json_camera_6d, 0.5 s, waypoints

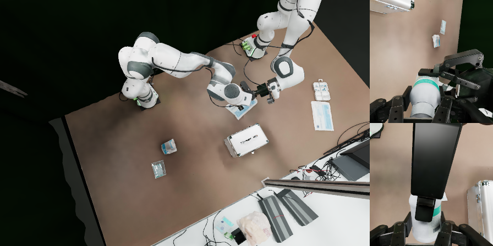R 340 -133 1114, 36 5 93, 46 86 -22, 48. L 362 -149 1100, -82 36 45, -47 3 -88, 49. Camera 1340, 0 -25 -97
{"right": {"position": [0.340, -0.133, 1.114], "rotation": [0.810, -0.512, -0.285, 0.464, 0.858, -0.222], "gripper": 0.048}, "left": {"position": [0.362, -0.149, 1.100], "rotation": [0.326, 0.934, -0.146, -0.470, 0.026, -0.882], "gripper": 0.049}}

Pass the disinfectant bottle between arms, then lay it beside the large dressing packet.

{"right": {"position": [0.340, -0.135, 1.114], "rotation": [0.809, -0.515, -0.285, 0.467, 0.856, -0.221], "gripper": 0.087}, "left": {"position": [0.362, -0.151, 1.100], "rotation": [0.327, 0.934, -0.146, -0.470, 0.027, -0.882], "gripper": 0.009}}
